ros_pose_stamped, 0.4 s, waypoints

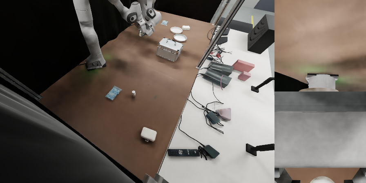R 255 -42 220, 13 24 -96, 88 -48 0, 29. L 256 -38 189, -41 -74 -53, 88 -48 0, 43. Camera 865 -1144 872, -28 48 -83, 85 52 2
right_pose: {position: {x: 0.2546, y: -0.0419, z: 0.2197}, orientation: {x: -0.853, y: -0.505, z: -0.116, w: 0.070}}
right_gripper: {position: 0.0291}
left_pose: {position: {x: 0.2564, y: -0.0377, z: 0.1894}, orientation: {x: 0.752, y: 0.448, z: -0.417, w: 0.246}}
left_gripper: {position: 0.0434}

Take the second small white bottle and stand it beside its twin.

right_pose: {position: {x: 0.2545, y: -0.0417, z: 0.2197}, orientation: {x: -0.853, y: -0.504, z: -0.117, w: 0.071}}
right_gripper: {position: 0.0242}
left_pose: {position: {x: 0.2658, y: -0.0191, z: 0.2055}, orientation: {x: 0.752, y: 0.448, z: -0.417, w: 0.245}}
left_gripper: {position: 0.0776}
